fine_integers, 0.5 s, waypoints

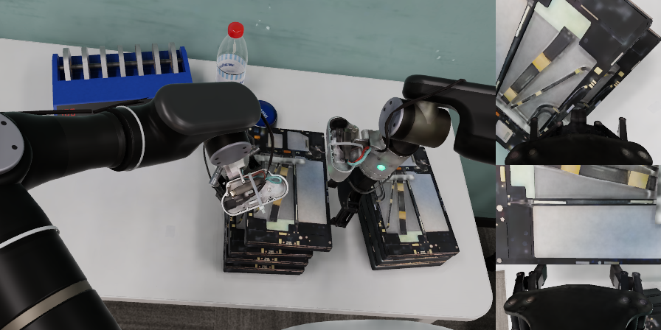R 404 -91 141, 2 19 -98, 100 -9 0, 70. L 439 79 138, 18 -23 -96, -51 81 -29, 0. Camera -4 206 932, 52 -15 -84, -7 -99 13
40430,-9124,14078,-22206,-20278,-2082,6956,43872,7942,13767,-8325,28879,-4217,0

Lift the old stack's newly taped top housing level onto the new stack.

40963,-19759,14390,-21527,-20844,-2363,6960,43289,-4476,14088,-8480,28168,-5969,0
